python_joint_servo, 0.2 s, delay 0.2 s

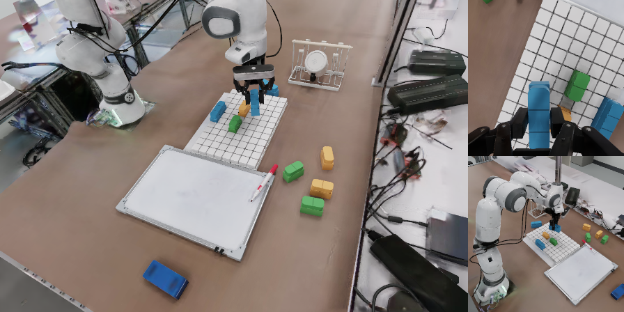R joints -10 15 21 -118 -8 132 83, 574 101 128, -1 0 -100, -92 -40 1, 30. Camera 879 -602 722, -34 56 -76, 91 41 -11
arm.servo_j([-0.181, 0.269, 0.369, -2.060, -0.143, 2.298, 1.453])
arm.gripper.move(0.030)

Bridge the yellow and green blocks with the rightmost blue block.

arm.servo_j([-0.177, 0.098, 0.352, -2.316, -0.069, 2.408, 1.799])
arm.gripper.move(0.000)
